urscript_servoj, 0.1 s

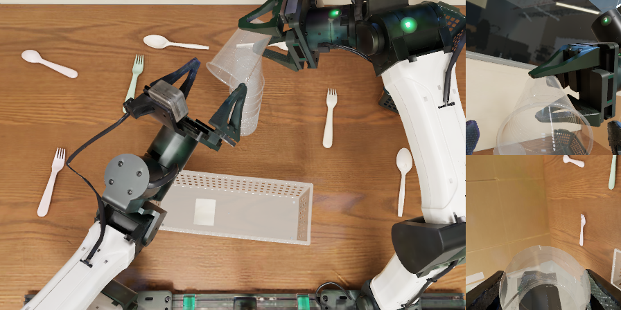R joints 17 106 121 -59 -54 52, 391 -1 393, 19 89 -42, -9 -41 -91, 54. L joints -31 62 35 46 4 -18, 321 54 389, 79 -53 30, -61 -75 27, 89. Camera 25 35 904, 33 -1 -94, 0 -100 1
servoj([0.2904, 1.8487, 2.1092, -1.0248, -0.9389, 0.9007]) # right
rq_move(105) # right
servoj([-0.5331, 1.0897, 0.6179, 0.7952, 0.0771, -0.3179]) # left
rq_move(7) # left

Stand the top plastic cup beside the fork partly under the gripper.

servoj([0.2539, 1.9000, 2.1730, -1.0341, -1.0117, 1.1139]) # right
rq_move(109) # right
rq_move(4) # left
